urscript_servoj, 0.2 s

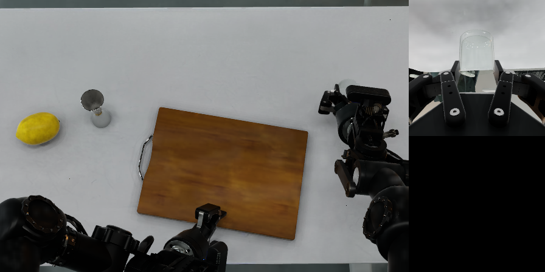R joints 61 -4 -56 24 -18 -11 -3, 573 -305 51, 77 -10 -63, 14 99 1, 51. L joints -59 1 30 -87 132 -28 33, 278 -23 32, 45 -44 -78, -83 12 -55, 66. Camera 87 7 1209, 31 0 -95, 0 -100 0
servoj([1.0603, -0.0669, -0.9750, 0.4258, -0.3121, -0.1989, -0.0532]) # right
rq_move(107) # right
servoj([-1.0229, 0.0096, 0.5269, -1.5183, 2.2966, -0.4971, 0.5753]) # left
rq_move(64) # left

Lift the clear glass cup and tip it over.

servoj([1.2529, -0.2231, -0.9372, 0.8572, -0.2886, -0.4028, -0.0530]) # right
rq_move(225) # right
rq_move(63) # left
